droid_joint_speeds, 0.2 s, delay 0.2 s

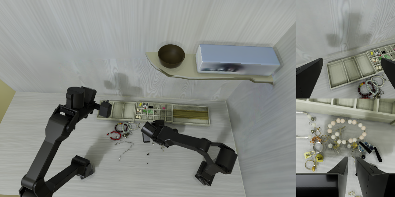R joints 13 94 52 -37 21 51, 208 -77 38, 41 -2 -91, 9 -99 7, 11. L joints 42 57 68 -49 0 1, 281 226 295, 75 -23 -62, -30 -95 -1, 86. Camera -91 -5 986, 49 0 -87, 4 -100 2

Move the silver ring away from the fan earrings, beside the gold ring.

[-0.01, 0.10, -0.09, 0.20, 0.00, -0.02, 0.87, 0.00, 0.00, 0.00, 0.00, 0.00, 0.00, 0.00]
